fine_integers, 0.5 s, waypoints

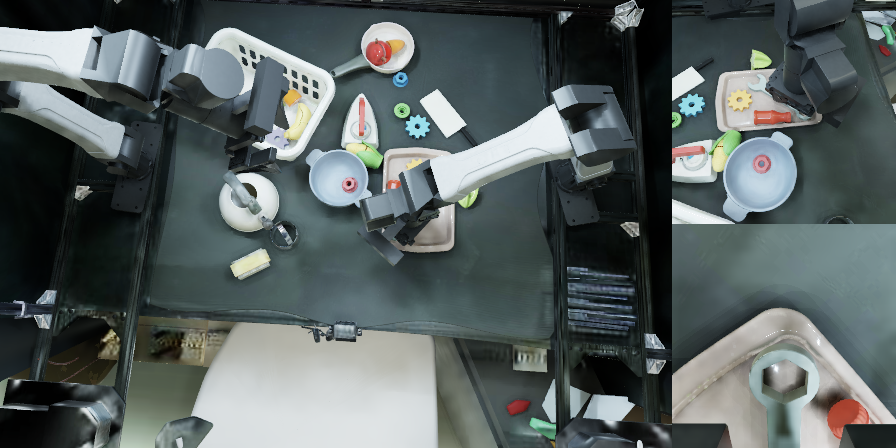R -75 -140 17, -1 -3 -100, 66 75 -3, 17. L -43 125 257, -9 -74 -67, -99 11 1, 73. Camera -305 21 937, 20 1 -98, 3 -100 -1
-7474,-13995,1673,11143,29335,-549,1681,-4291,12528,25733,16127,-18031,7116,7296

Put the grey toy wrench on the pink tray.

-7498,-14094,3404,11152,29349,-518,3572,-4290,12533,25713,16132,-18035,7111,7296
